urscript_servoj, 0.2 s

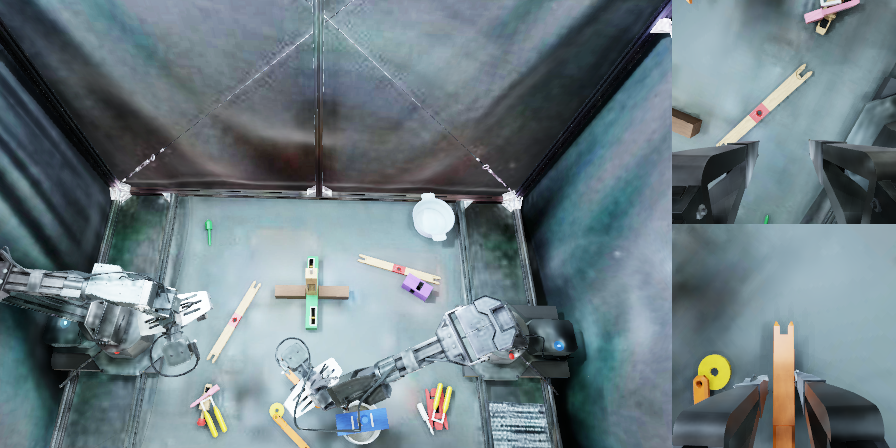R joints 21 26 5 -26 43 86, -123 28 45, 16 38 -91, 69 -70 -18, 15. L joints -4 -36 41 2 77 63, -1 271 191, 0 -14 -99, -36 92 -13, 39. Camera -253 -18 1228, 43 -3 -90, 1 -100 3
servoj([0.3668, 0.4495, 0.0839, -0.4477, 0.7427, 1.4963]) # right
rq_move(192) # right
servoj([-0.0680, -0.6370, 0.7134, 0.0300, 1.3411, 1.1045]) # left
rq_move(94) # left

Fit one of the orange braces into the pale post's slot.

servoj([0.2906, 0.3606, 0.1657, -0.3222, 0.6694, 1.5301]) # right
rq_move(255) # right
rq_move(91) # left
